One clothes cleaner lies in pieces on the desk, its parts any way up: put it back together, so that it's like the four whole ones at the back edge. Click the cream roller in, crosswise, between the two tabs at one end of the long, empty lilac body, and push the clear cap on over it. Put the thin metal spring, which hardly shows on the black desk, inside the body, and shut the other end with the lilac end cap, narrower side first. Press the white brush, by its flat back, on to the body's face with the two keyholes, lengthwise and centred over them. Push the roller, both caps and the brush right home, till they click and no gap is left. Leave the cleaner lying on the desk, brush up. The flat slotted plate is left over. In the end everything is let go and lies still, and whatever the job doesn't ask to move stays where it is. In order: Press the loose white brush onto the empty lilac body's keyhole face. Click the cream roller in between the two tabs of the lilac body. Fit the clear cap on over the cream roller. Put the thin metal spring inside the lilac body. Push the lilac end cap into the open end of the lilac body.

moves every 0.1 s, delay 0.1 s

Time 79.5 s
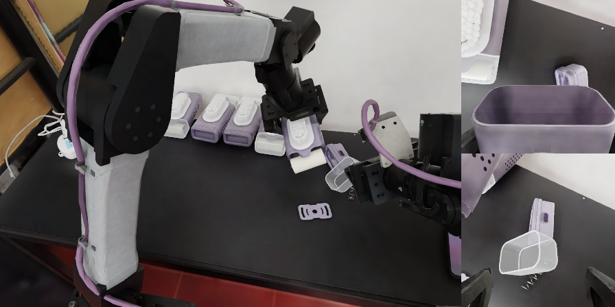C550 R555616334484564575596492528059 L529615362537592515593463497072

R505518490496523501488 L497495506522523495490
R505518491497524501494 L498497505523522495490
R505519490497524501500 L498498503523522496490
R506520491496524501500 L499498502523521496490
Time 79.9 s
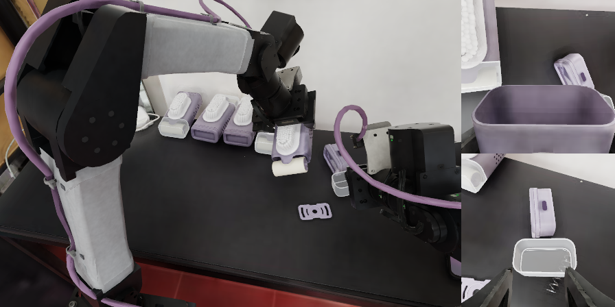C550 R551619332494566575599496512038 L526614359545587520588462471072

R507520491496524501500 L500496503524520496490
R507520491496525501500 L500496503524520496490
R506517493497525500500 L501496503525520497490
R505515495498524500500 L501497503525519497490
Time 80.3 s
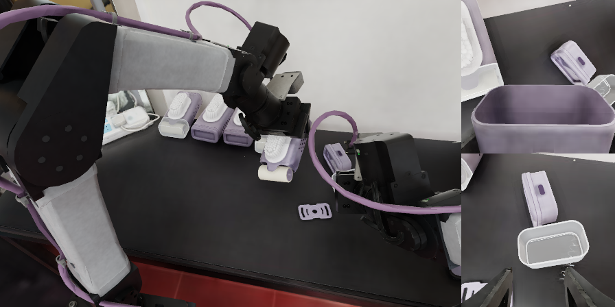C550 R549624330504569572600499495038 L523613356552582525578467448072

R505511498499524500500 L502497502525518497490
R508507498500519499500 L504497505520513497490
R509507497499518498500 L505496505519512497490
R509509496498516497500 L507495505519512497490
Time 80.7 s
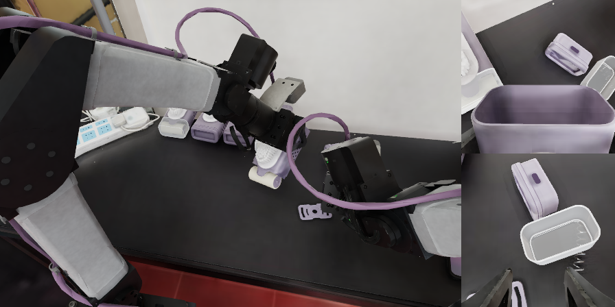C550 R547627331513570570597503478038 L522613354557577529568476430072

R507511496497516496500 L505497502519512498490
R509509495497512496500 L505498501520512498490
R511506493498509495500 L506497500522513498490
R512505493498506494500 L506497501519511498490
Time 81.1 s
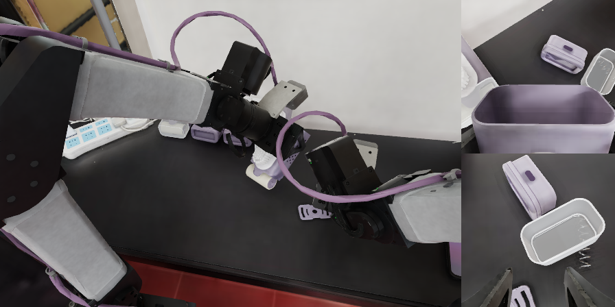C550 R545628332519571568594506468038 L522613352561572532559485420072

R511505493498504494500 L507496504515508498490
R511505493497503493500 L508495507511504497490
R510505493497503493500 L508496506508502498490
R509505494497502494500 L506499505506501498490
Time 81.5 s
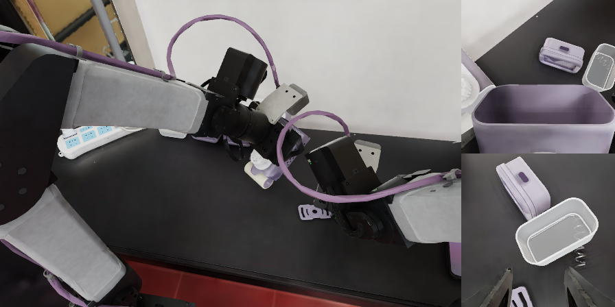C550 R546629331521571567594505465038 L522613352564569534553493415072

R506504496498502496500 L505499504505501498490
R504502498 L504500504505500498490
R502501499 L504500504504500499490
L503500503
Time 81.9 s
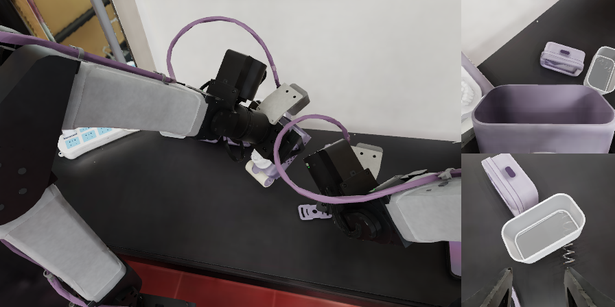C550 R548630330526571565593500463038 L523612352565567536552495414072

L502500503
L500502503
L499503502
L499504501
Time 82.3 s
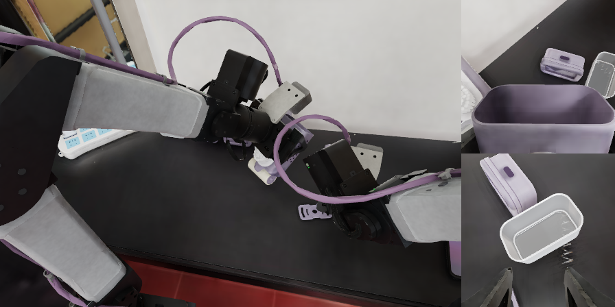C550 R549630330526571565593500463038 L523611353566565538551497414072

L499503500
L499503500
L500502500
hold
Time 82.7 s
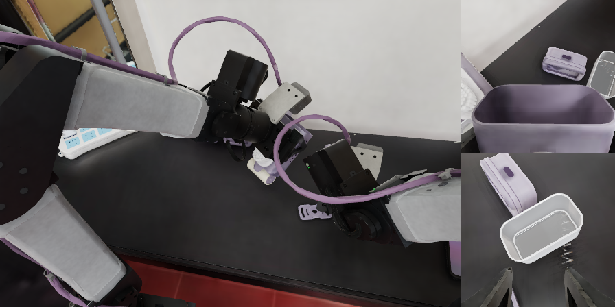C550 R549630330526571565593500463038 L523612353566565538552497415072

hold
hold
hold
hold
R502497503494495499540
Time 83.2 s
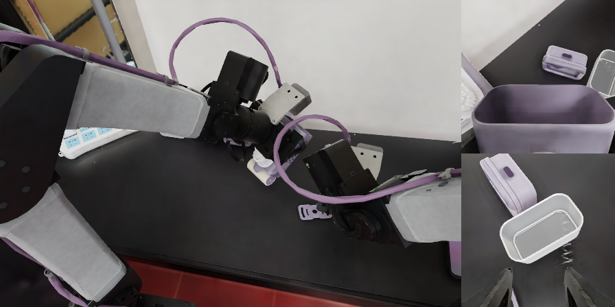C550 R549630330526571565593500463038 L523612353565566538552497415072

R504494505488490499540
R505494508482485498531
R505495506479482497511
R503500503476479497506
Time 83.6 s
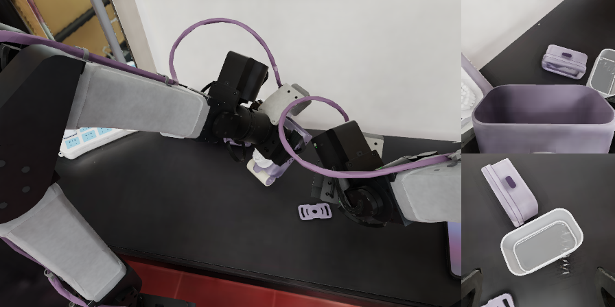C550 R550627334523576560595497468086 L523612353565566537552497415072

R502506500474477497500
R503511499472477497500
R502512498472476497500
R502511499473477497500
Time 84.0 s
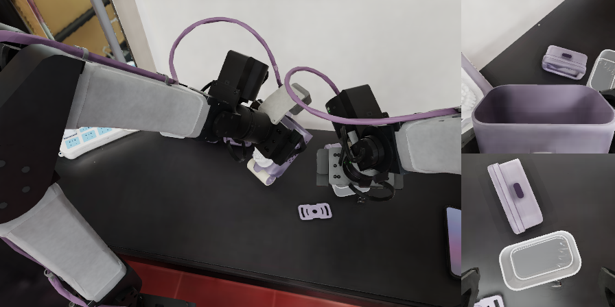C550 R552626338517587546598489485088 L523612353565566537552497415072

R503511499474477498500
R503516495480482499500
R502520491486488500500
R501521487491492501500
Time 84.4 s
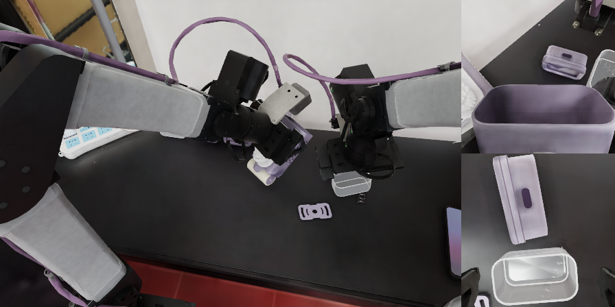C550 R553628342514594531599484504088 L523612353565566537552497415072

R501519490494495501500
R502517492496496502500
R502516493497497502500
R502515494498498502500
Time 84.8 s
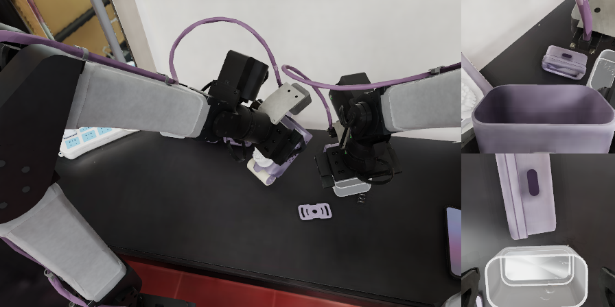C550 R554632340513595527598484509088 L523612353565566537552497415072

R502515494498498501500
R502516494498498501500
R502513494498498501500
R502510495498498501500
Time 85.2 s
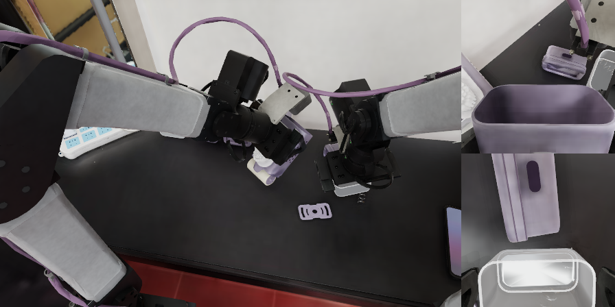C550 R554635340513595527598484509088 L523612353565566538552497415072

R502507495
R501506495498499502500
R501506494497499502500
R502507493497499501500
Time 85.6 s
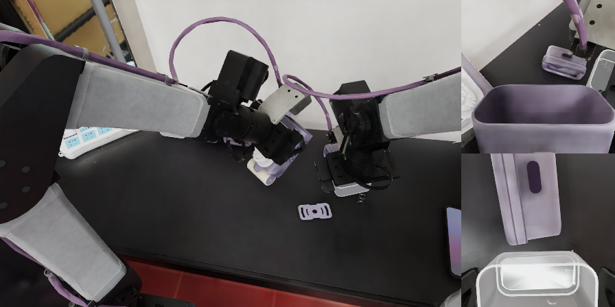C550 R554636340512595528598484509088 L523612353565566538552497415072

R501506494497499501500
R500505495
R499502498
hold
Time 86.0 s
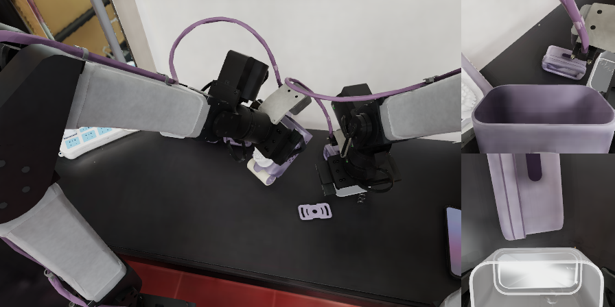C550 R554637339511596526598486510088 L523612353565566538552497415072

hold
hold
hold
R501500499500500500460
R501500499500500500460
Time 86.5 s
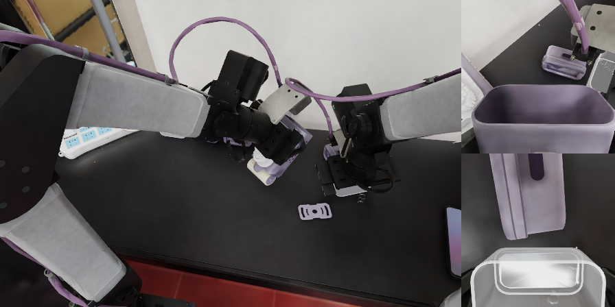C550 R554637339511596526598486511080 L523612353565566538552497415072

R501500499500500500460
R500500499500500500460
R501500499500500500460
hold
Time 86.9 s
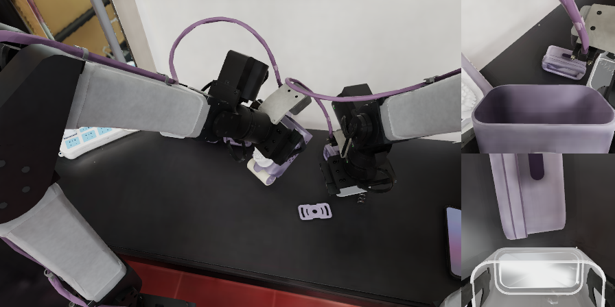C550 R554637339511596526598486511072 L523612353565566538552497415072

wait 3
R506492499500494501490
R511484499500489501490
R515482499499482502490
R512481501500476503490
R510483503500472504490
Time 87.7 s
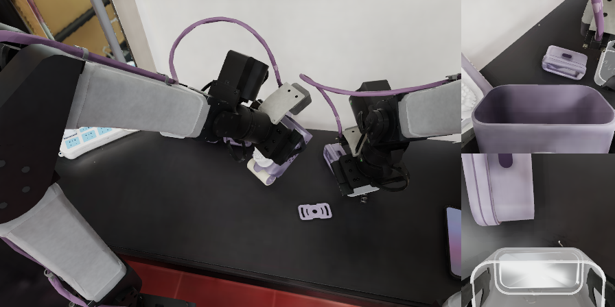C550 R560635338508596525597487519072 L523612353565566538552497415072

R509485505501470505490
R510485507501469505490
R510484511502468506490
R510485513503468506490
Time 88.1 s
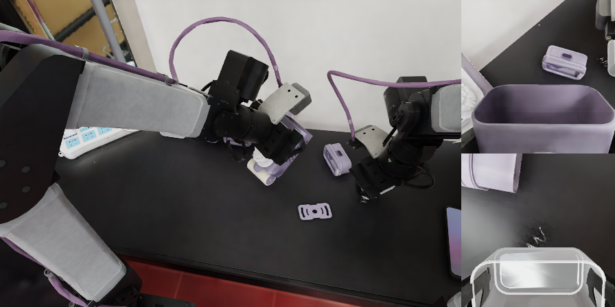C550 R566634336498597523591492541072 L523612353565566538552497415072

R509490511502468506490
R508496506500468506490
R508498505500468506490
R508499506500468506490
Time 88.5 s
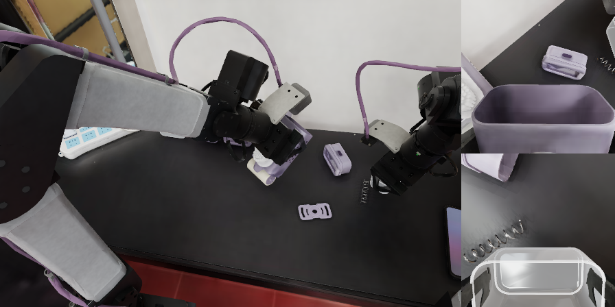C550 R573632338488597521577495564072 L523612353565566538552497415072

R507500506500468507490
R505502505500468507490
R503503503500470507490
R498501501500476506490
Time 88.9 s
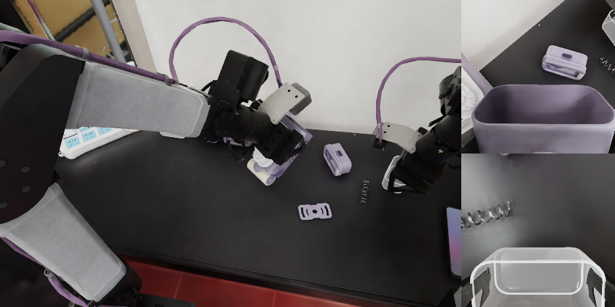C550 R579634340479596516557498582072 L523612353565566538552497415072

R495502501500479506490
R494502501500481506490
R495503502499482506490
R496502502499486505490
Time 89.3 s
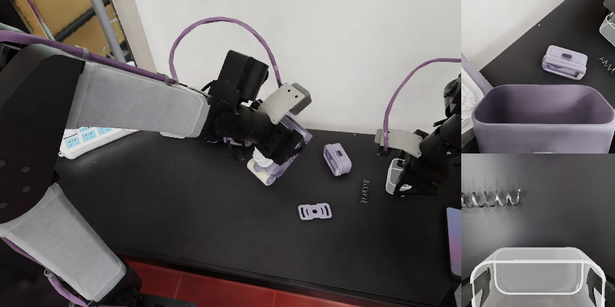C550 R580637340474596511539500592072 L523612353565566537552497415072

R495502502499490505490
R494502501500494504490
R494501501499497504490
R494500502499498504490
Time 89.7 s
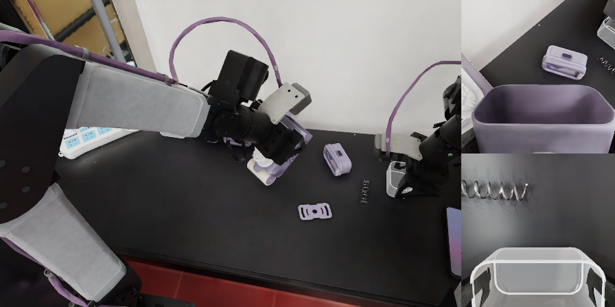C550 R581639340472596508531501595072 L523612353565566537552497415072

R494500502499499504518
R494500502499499504518
R495500502499499503516
R495499502499499503500
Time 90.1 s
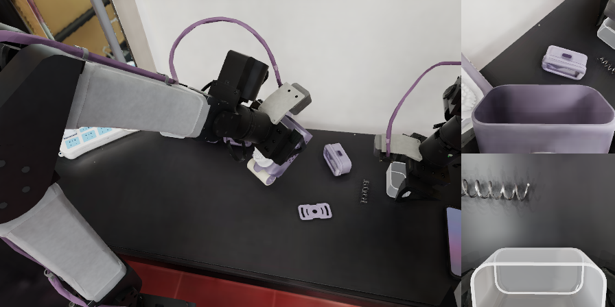C550 R580639340471595508530501595088 L523612353565566537552497415072

R495498502500500503500
R495497503
R496497502
R497498501
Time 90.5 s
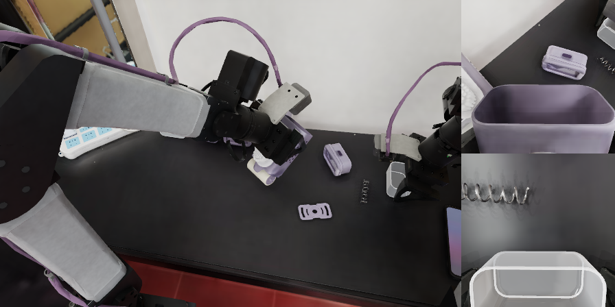C550 R580639340470595508530501595088 L523612353565566537552497415072

R498499499
R499500498
hold
hold
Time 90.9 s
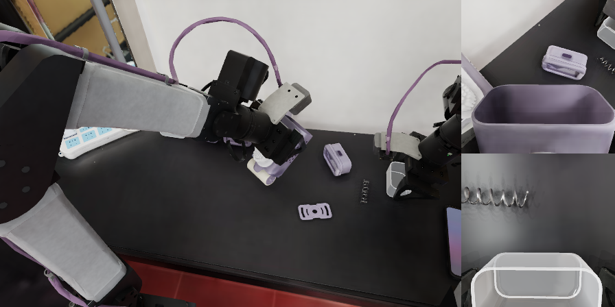C550 R579639340469595508530502595088 L523612353565566537552497415072

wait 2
R500486500 L506493499500503495490
R500471500 L512485499501505489490
R500466500 L514483499502506487490
R506463493507504498500 L524479497503508483490
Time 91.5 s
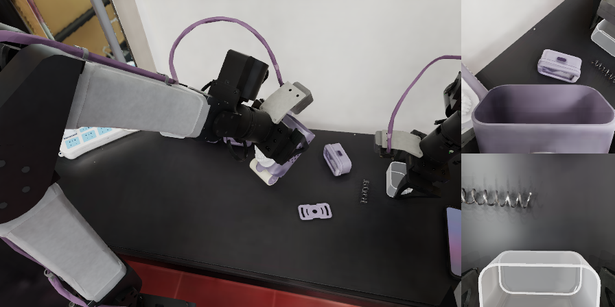C550 R579636340468594506530504595088 L525611353569563536549495413072

R510465484513508497500 L531478494503511481490
R512472474516511497500 L538480491503513479490
R515479473519513496500 L542484489502515479490
R515486476521512495500 L546484488502516479490
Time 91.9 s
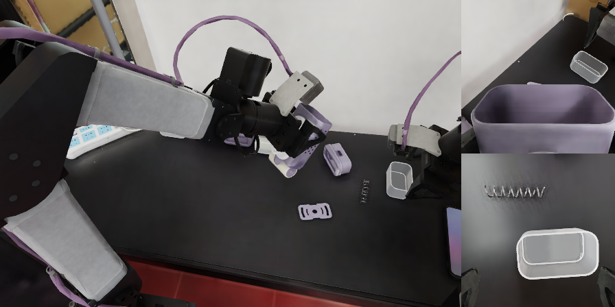C550 R581627333470594517537495593088 L534605352582549530540490409072

R515490477523512494500 L547481490503516478490
R515492479524512494500 L549477491504517477490
R515493480525512493500 L549474492506517476490
R512493493520507494500 L534478494505512482490
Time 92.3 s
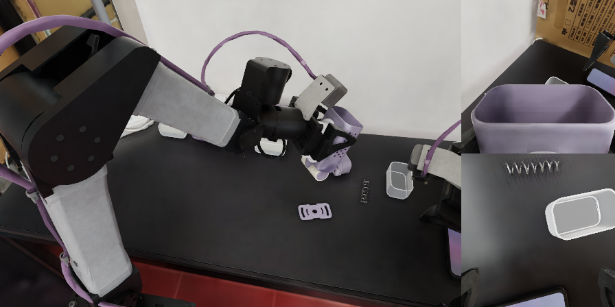C550 R584626320476590536550480584088 L548603349593533517523485404072

R511493495520506493500 L533480492505513483490
R511494495521506493500 L535481491505514483490
R509496494517505493500 L529486493504512486490
R508494498518506492500 L531491490504514487490
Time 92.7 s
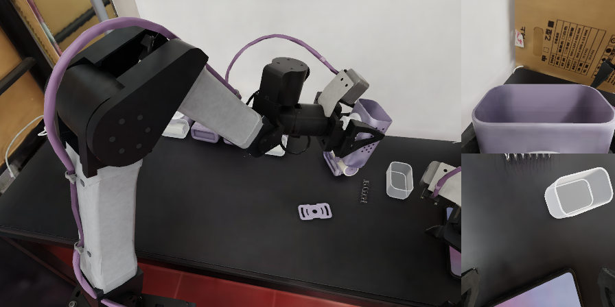C550 R586627314483584551559467574088 L560599348598518505508486401072

R509493502520507492500 L533491489504515486490
R507494501517506493500 L541492489505518484490
R508492505512503494500 L539496486505519485490
R508490510509501495500 L526497487504515489490
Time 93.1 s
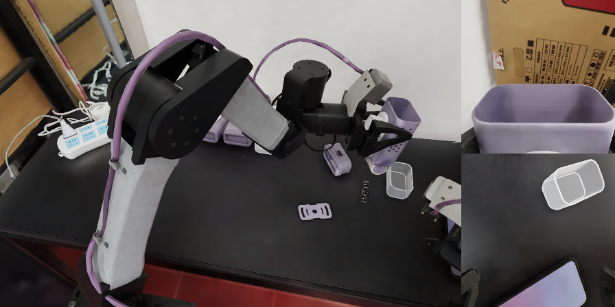C550 R586627312490577563561455565088 L575598345599504488488491401072

R508492508507501496500 L519497488504513490490
R507494506505501496500 L516497490504511491490
R506495505505501497500 L517500492503511492490
R504496504504501497500 L515504491502510494490
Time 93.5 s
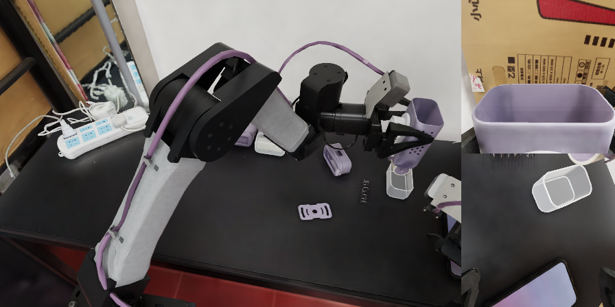C550 R587626313491575565561452563088 L581597343597496477476496403072

R503497502503501498500 L508505493501507497490
R502498501 L503508496500503499490
L500510498
L500513500
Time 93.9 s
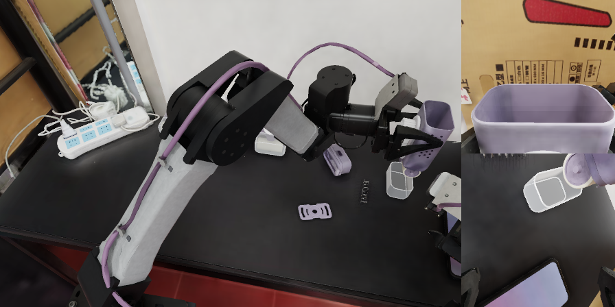C550 R588625314493573568560449561088 L584597341595493469469499405072

L500517500
L500518500
L500517501
L500513500
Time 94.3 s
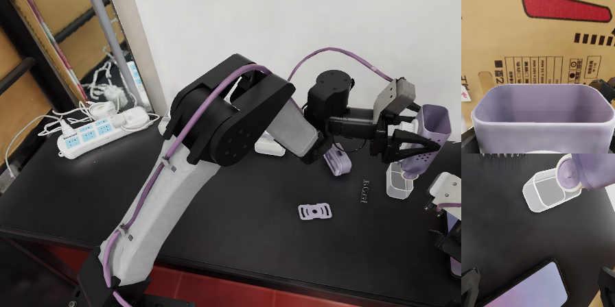C550 R588625314493573568560449561088 L584600341595493469469499405072

L500510500
L500508501
L500507501
L500508501
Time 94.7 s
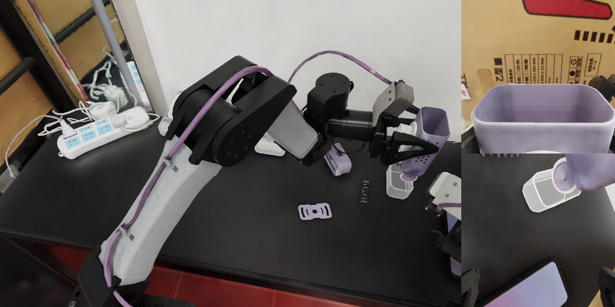C550 R588625314493573568560449561088 L584601340595493469469499405072

L500507501
L500505501
hold
hold
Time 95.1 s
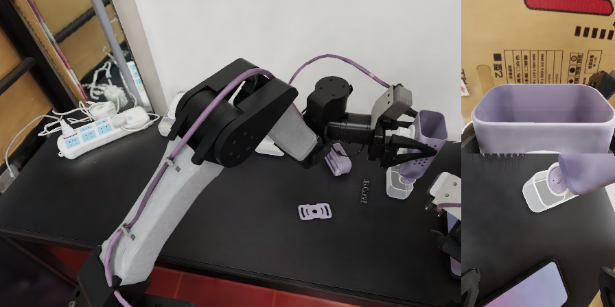C550 R588625314493573568560449561088 L584602340595493469469498405072

hold
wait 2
L500505500
L501508501
L501509500
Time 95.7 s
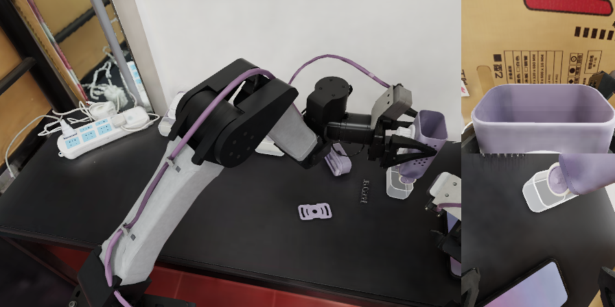C550 R588625314493573568560449561088 L583603340595493469469498405072

L501509501
L501506501
L501506501
L501506501
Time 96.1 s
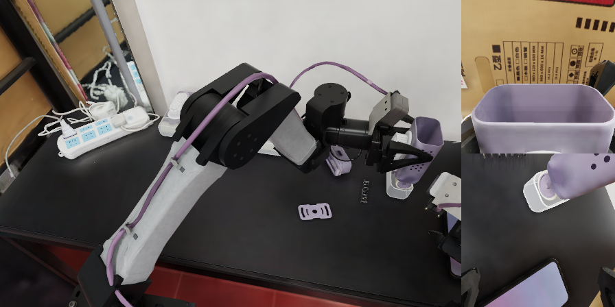C550 R588625314493573568560449561088 L583606340595493469469497405072

L501505501
L501502501
L501497501
L501496501
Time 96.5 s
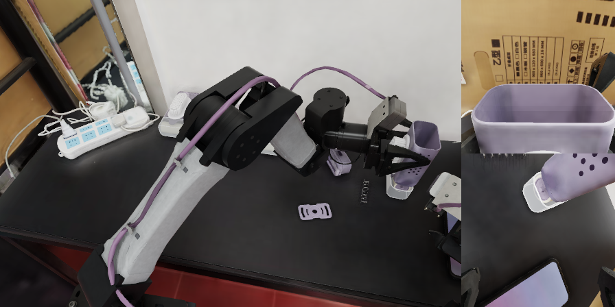C550 R588625314493573568560449561088 L583609340595494469469497405072

L501496501
L501496501
L501497501
L501497501
hold
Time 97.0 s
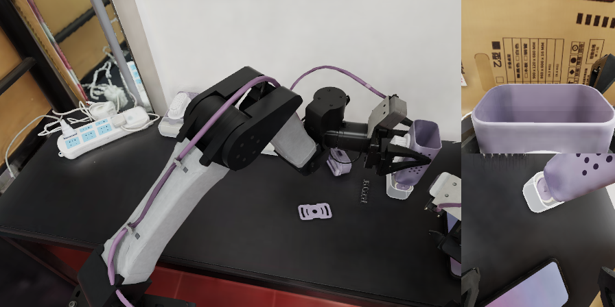C550 R588625314493573568560449561088 L584608340595493469469498405072

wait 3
L500502500
L500504499
L500507500
L500510500
L500510500
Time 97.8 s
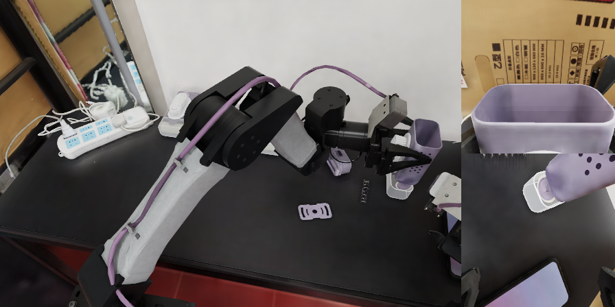C550 R588625314493573568560449561088 L584608341595493469469499405072

L500510500
L500509500
L500507500
L500505500
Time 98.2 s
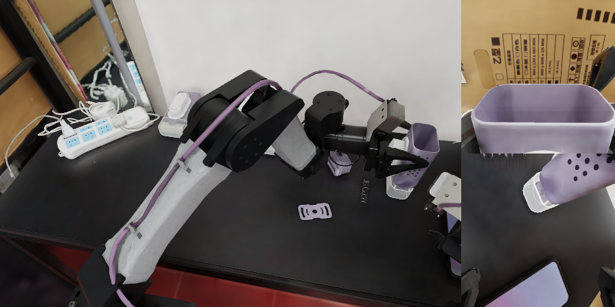C550 R588625314493573568560449561088 L584611340595493469469498405072

L500503500
hold
L500502500
L500502500
L500502500
L500502500
L500502500
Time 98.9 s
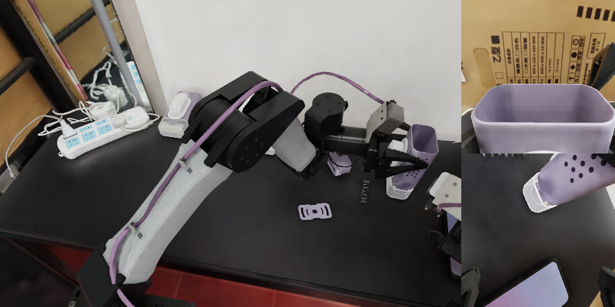C550 R588625314493573568560449561088 L584611340595493469469498405072

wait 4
L501502500
L501503500
L501507500
L500508500499500501490
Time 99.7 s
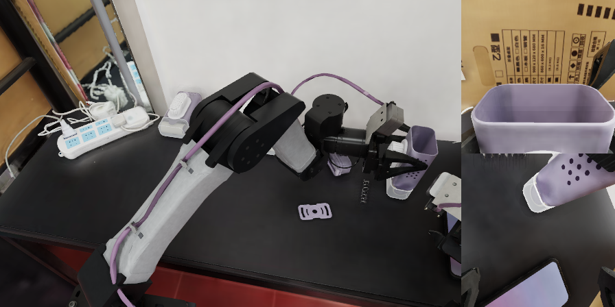C550 R588625314493573568560449561088 L584613340595493469469498405072

L500507500
L499510500498500502490
L499513500497500503490
L499513500497500503490
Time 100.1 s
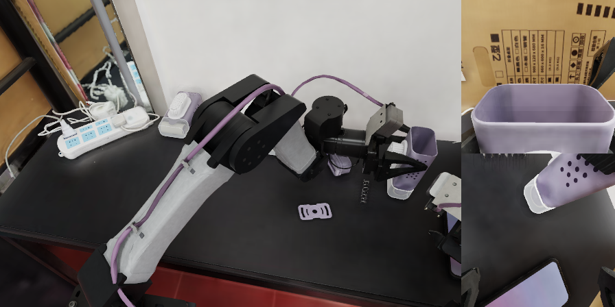C550 R588625314493573568560449561088 L584613340595492469469500405072

L499516499496500504490
L499519499495500505490
L499518499495500506490
L500518500495500506490
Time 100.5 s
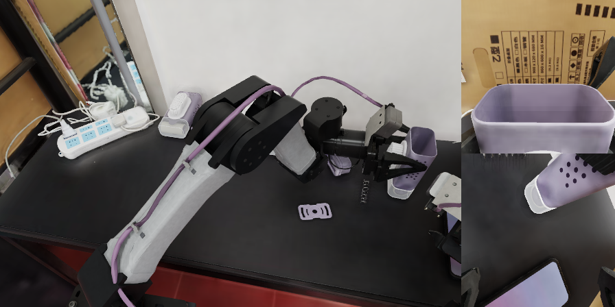C550 R588625314493573568560449561088 L584613340595491469469501405072

L500518500495500506490
L500518500495500506490
L499518499495500506490
L499518499495500506490
L499518500495500506490
L499517499495500506490
L499517499495500506490
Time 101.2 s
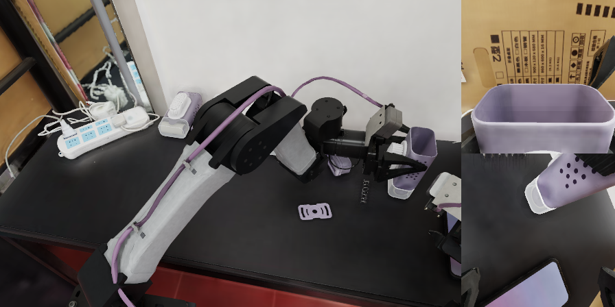C550 R588625314493573568560449561088 L584613340595491469469500405072

L499515499496500505490
L499515499496500505490
L499514499496500505490
L499514499496500505490
L499514499496500505490
L498513499496501504490
L498510499497501503490
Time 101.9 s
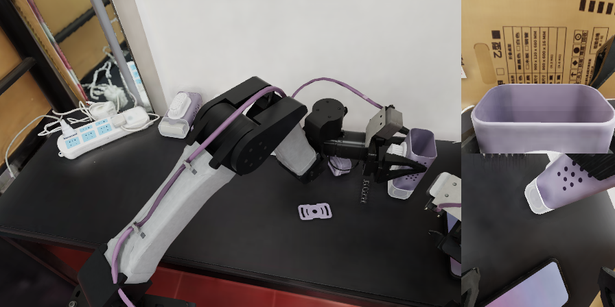C550 R588626314493573568560449561088 L584614341595492470470499405072

L498510498497501503490
L498509499497501503490
L498510499497501503490
L498510499497501503490
L498510499497501503490
L498509499497501503490
L498510499497501503490
L498509499497501503490
L498509499497501503490
L498505499498500502490
L499501500499500501490
L499497500500500500490
L499492500501501499490
L499490499
L499487499
L499487500
L499487500
L499487500
L499487500
L499487500
L499487500
